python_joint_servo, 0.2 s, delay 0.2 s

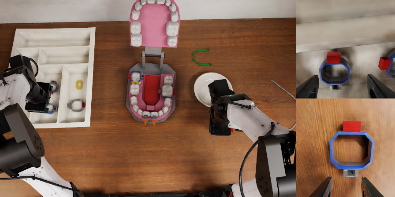R joints 7 95 48 -43 8 103, 258 -241 27, 2 -14 -99, -99 12 -3, 32. L joints 20 114 79 -50 -2 -64, 358 394 45, 6 5 -100, 99 -9 6, 55. Camera 32 30 906, 36 -2 -93, -3 -100 1
right.servo_j([0.119, 1.656, 0.844, -0.749, 0.138, 1.806])
right.gripper.move(0.032)
left.servo_j([0.353, 1.987, 1.384, -0.865, -0.031, -1.114])
left.gripper.move(0.055)

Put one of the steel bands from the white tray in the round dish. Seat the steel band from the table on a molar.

right.servo_j([0.119, 1.698, 0.839, -0.738, 0.134, 1.805])
left.servo_j([0.357, 2.037, 1.350, -0.840, -0.028, -1.103])
left.gripper.move(0.056)
